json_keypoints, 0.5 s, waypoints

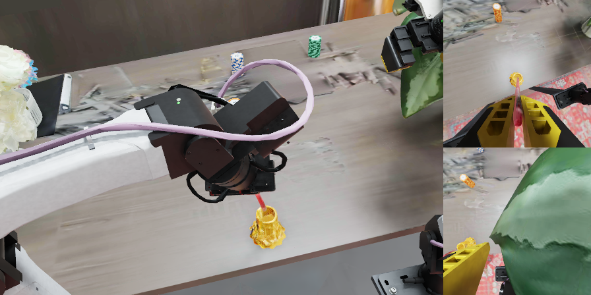R 271 -354 307, 45 0 -89, -1 -100 0, 94. L 145 -4 245, 51 -28 -81, -30 -94 14, 7. Camera -242 72 701, 71 -7 -70, -19 -98 -9
{"right": {"points": [217.4, -354.2, 414.1, 271.8, -297.2, 307.0, 271.0, -411.6, 306.8]}, "left": {"points": [83.6, 29.9, 342.3, 140.7, -16.5, 246.6, 148.8, 8.7, 242.9]}}

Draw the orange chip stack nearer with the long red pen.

{"right": {"points": [217.4, -354.2, 414.1, 271.8, -297.2, 307.1, 271.1, -411.6, 306.9]}, "left": {"points": [96.9, -14.3, 293.7, 151.1, -43.0, 190.1, 157.1, -24.0, 189.9]}}
